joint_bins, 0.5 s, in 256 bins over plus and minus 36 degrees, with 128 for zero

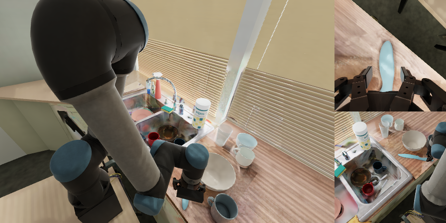R joints -238 -70 139 -159 -90 84, 318 -254 227, 0 0 -100, -62 79 0, 51. Camera 63 -386 874, 53 60 -59, 77 -64 4

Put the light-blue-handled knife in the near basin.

127 136 128 120 128 127 152
